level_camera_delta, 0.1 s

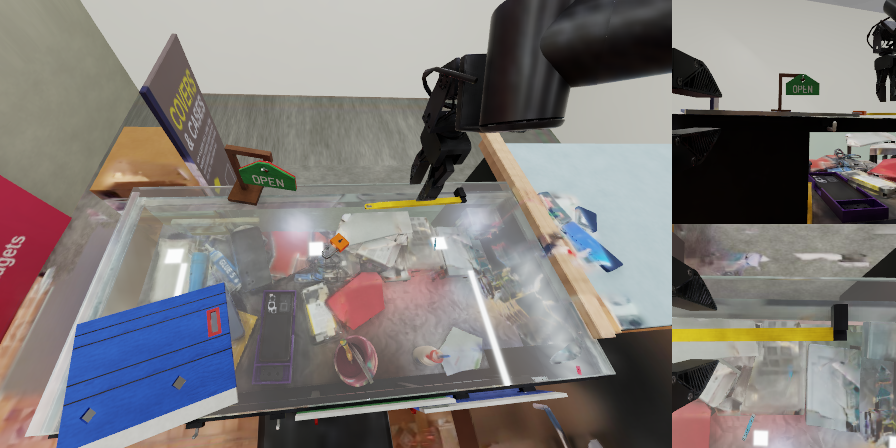R 221 420 345, 4 100 0, 11 -1 -99, 45. L -333 482 -150, 26 1 96, 0 100 -2, 29. Camera 656, 6 86 50, 100 -7 0

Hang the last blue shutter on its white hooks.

R500500500500500500501 L510499515501501500499
